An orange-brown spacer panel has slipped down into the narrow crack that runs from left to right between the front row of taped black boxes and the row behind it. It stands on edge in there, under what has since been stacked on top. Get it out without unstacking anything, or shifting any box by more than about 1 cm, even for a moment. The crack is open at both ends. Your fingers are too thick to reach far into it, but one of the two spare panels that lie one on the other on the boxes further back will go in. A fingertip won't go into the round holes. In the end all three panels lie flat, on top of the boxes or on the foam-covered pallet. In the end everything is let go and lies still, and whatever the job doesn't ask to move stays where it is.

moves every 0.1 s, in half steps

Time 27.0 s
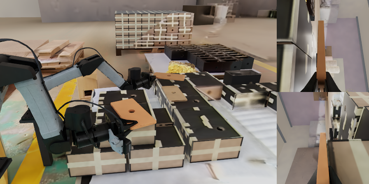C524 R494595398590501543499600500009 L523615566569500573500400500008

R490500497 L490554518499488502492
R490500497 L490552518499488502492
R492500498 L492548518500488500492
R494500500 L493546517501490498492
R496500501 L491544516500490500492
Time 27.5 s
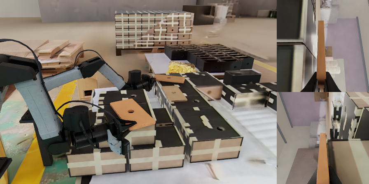C524 R494595397591500542500600500009 L524618566568501573500400500008

L489540515500490500492
L491534516500490500492
L491532516500490500492
L491532516500490500492
L491532516500490500492
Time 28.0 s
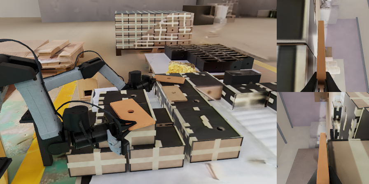C524 R493595397591500542500600500009 L524619567568500573500400500008

L489532513500490500492
L490522511499492502492
L493508508
L496498507
L499498504
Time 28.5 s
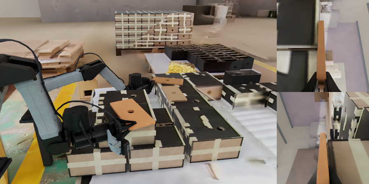C524 R493595397591500542500600500009 L522623568565501576500400500008

hold
hold
hold
hold
hold
hold
